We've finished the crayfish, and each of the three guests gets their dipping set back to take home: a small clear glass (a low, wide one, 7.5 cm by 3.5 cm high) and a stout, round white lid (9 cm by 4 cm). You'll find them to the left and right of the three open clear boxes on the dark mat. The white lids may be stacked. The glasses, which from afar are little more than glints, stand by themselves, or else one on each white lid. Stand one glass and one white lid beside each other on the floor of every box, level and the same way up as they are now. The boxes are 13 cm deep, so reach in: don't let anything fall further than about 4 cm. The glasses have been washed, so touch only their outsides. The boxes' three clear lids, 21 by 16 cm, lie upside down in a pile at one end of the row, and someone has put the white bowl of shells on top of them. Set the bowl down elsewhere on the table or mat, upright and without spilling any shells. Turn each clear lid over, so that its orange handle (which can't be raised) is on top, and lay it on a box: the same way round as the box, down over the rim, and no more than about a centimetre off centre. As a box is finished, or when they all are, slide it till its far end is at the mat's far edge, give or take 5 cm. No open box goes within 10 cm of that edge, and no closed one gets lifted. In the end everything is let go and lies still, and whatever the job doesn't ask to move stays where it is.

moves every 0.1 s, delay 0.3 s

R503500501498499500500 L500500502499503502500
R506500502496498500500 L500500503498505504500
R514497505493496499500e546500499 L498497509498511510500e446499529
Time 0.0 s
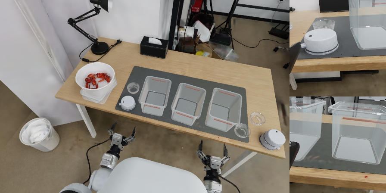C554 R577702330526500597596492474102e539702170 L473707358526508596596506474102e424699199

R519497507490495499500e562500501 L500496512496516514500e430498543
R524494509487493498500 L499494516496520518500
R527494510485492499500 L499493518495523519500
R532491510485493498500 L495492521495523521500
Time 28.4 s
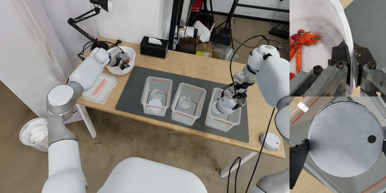C554 R603689368490599495455500589080e593594288 L471707464540573556554531422007e417636337

R495549495 L499513500
R495545496 L498512498
R498537497 L498509498499499500534
R499532497 L498507498499499500534
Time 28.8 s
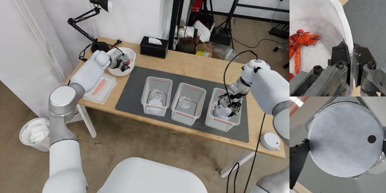C554 R604707367491599495455501590080e596600289 L472711465540572556554531422007e417639337

R499523498e508517501 L498504499499500500526
R500514499e510514498 L498502499499500500508
R497505502501500502514 L495497496
R498503501501500501509 L494493492
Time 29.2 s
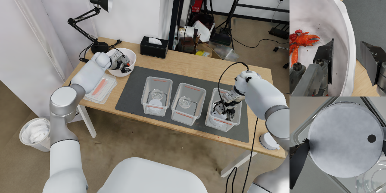C554 R604721366491599494455501589080e597606292 L472713464540573556554531422035e417640337

R499502499500500501508 L488480485500501501500
R498500499 L485472478499502502500
R498492499 L480469470497506507500
R499484500e506497493 L479473462494511512500
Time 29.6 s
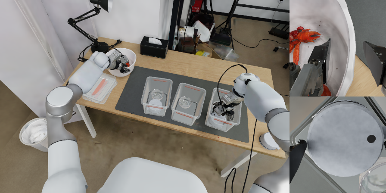C554 R604723366490599495455500589088e600610291 L469711462539573556554530422039e414637336

R499466501e507489489 L475480456492515518481
R498454502 L469487453490518522481
R500444502501501500500 L467491450488520524486
R504442500501503500500 L466491451489520524500e500477495
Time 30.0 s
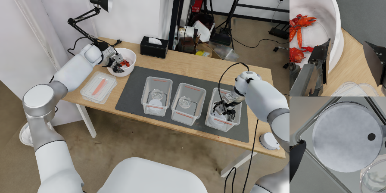C554 R604719365490599494455501589089e601608290 L460701449535581547541532414037e403627331

R517454493501512500500 L467492451489520524500e500479494
R529466488501521500500 L469493450488520524500
R544485477500530500513 L471493456490518522500
R551497472500536500513 L475494461491516519500
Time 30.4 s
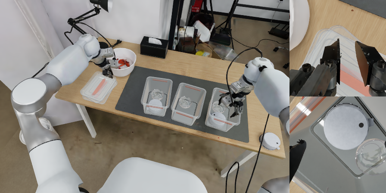C554 R605698365489599495460501592089e602600284 L446697428514596524504524403021e402615328

R555506468499539500509e518493471 L481497471493510514500
R554509469499539500500e515495474 L489498482496506509500
R556513469499538499500 L495499492498503504500e507484497
R556516468500538500500 L498500497e509484498
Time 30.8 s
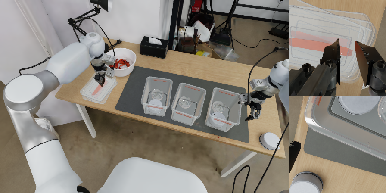C554 R622692356488599501506500600100e609597273 L434695410489599510475507403021e403607326

R554517469500538500500 L495499500
R554516470500538500500 L496500499
R549514474500534500500 L498501499
R544512476500530500500 Le508489499
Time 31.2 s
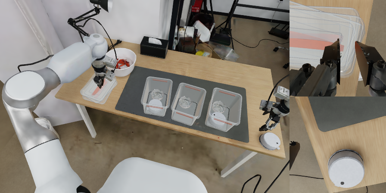C554 R643698344491599507559500581101e616598263 L433694407484598509471504404021e405602325

R530509483499521500500 Le510486499
R520506489499513500500 L496498501
R508503496500505500500
R503501498e498497502
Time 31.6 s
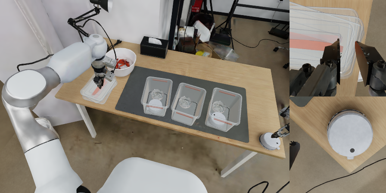C554 R661703335494599510589500545101e621602256 L433695407484598508471503404021e406600325

Re497496503
hold
hold
hold
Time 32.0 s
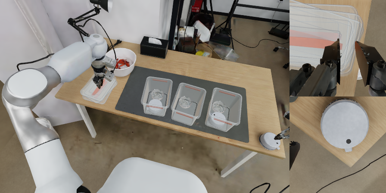C554 R664704333495599510593501538101e622603256 L432695407484598508471503404021e407599324

hold
hold
hold
R500505501 L498501500502503501500
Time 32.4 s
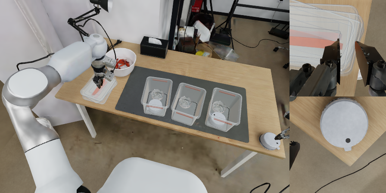C554 R664704333495599510593501538101e622602256 L432695407484598508471503404021e407599324

R500510501 L495501501504506502500
R499523502 L490503499507513504500
R498532504 L486503500510518506500
R498537502 L484505497513523507500e470489472
R499536502 L484505497515526508500e464494467
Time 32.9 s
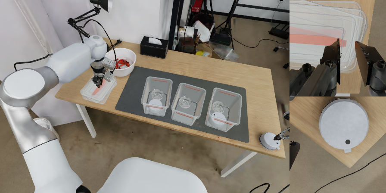C554 R664707334496599510592500538101e622603257 L431695408482597515465508407021e405597322

R499528502e498510512 L481507493512529509500
R499521501e497506510 L482508494510531509500
R502511499499500499460 L478508496507532510500
R502507498500501500460 L475509496504534511500
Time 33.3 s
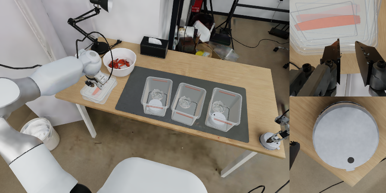C554 R663721335495599511592501538101e623609260 L422695411481589542434519428021e392595311

R502502500500501500460 L473507497501534510500e466525468
R501502499500500500460 L473508497497533508500e472525472
R501499499500500500460 L474505501493532505500
R500496499500500500460 L471503502490530504500
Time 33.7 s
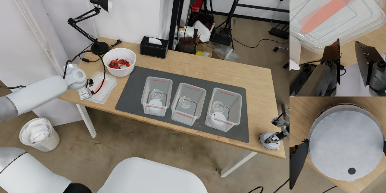C554 R663725336495599511593500538081e622611263 L412698411493582557405511472021e378600298

R495483501500498500490e494485501 L470502504490525503500
R490471502500496500490e492478499 L472503504490521503500e524476523
R479459509500491499490 L478502503493515503500e525476522
R469454512500487500490 L482503502496509503500
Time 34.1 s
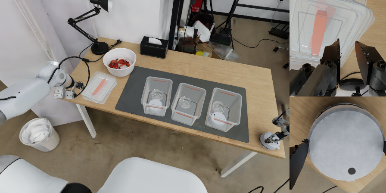C554 R663723336495599511592500538081e621609263 L403700410513587547402504521021e373605293

R460452516500484501490 L489504500498503502500
R458453517500482500490 L495502501e513487507
R456455517500481500490 Le515484507
R455456518500482500490 L496501499
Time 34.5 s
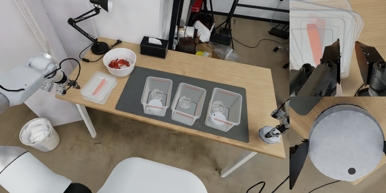C554 R653707339494599510586500551081e617598262 L397701411519592535408503540021e381598300

R451465520501480500490 L498502499
R448473521501478500490
R443485521500477500490 Le510491505
R440493523500476500490 Le511490505
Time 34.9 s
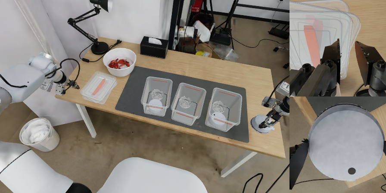C554 R636689345492599507569500573081e610588263 L396701411518592535408503539021e385594302

R437498522499475500490 L498501499
R438501522499475500490
R438501523500475501490
R438501523500475501490
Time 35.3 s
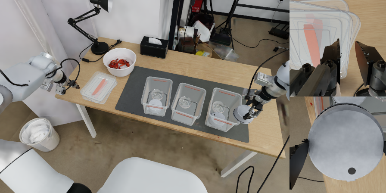C554 R614683354490599505540500591081e602583269 L396701411518592535408503539021e386593303

R439501523500475500490
R439500524500475500490
R439500524500475500490
R440500525500475500490 Le505496502
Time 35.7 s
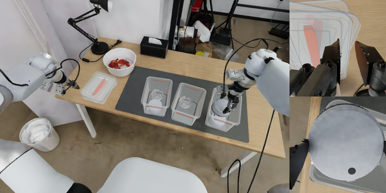C554 R589683363489599500504500600081e593583279 L396701411518592535408503539021e387592303

R448503522500479500490 Le505496502
R457505519500483500490
R475506512500489500490e491515514
R486506508501495500490e500512508
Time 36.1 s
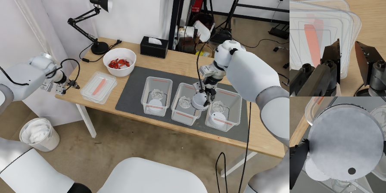C554 R566684372490599496468501595081e581587290 L396701411518592535408503539021e387592303

R495504503
R498501501
hold
hold
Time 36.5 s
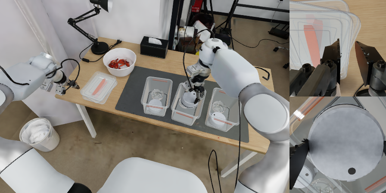C554 R557686377491599495455501589081e576591296 L396701411518592535408503539021e388591303

hold
R500506500 L501501505
R499511499 L502503510
R499526497 L505505523
R500537496 L508508534
R500548493 L509511543
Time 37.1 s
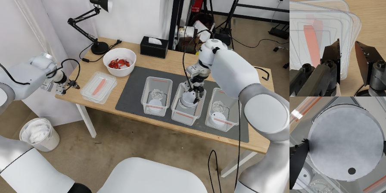C554 R556687377490599495455500589081e577592297 L396702412518592535408503539021e389592306

R500551494e511525509 L508514546
R500550494e512529509 L505518538
R496546496 L502521529e527526530
R497536497 L499522516e520520520
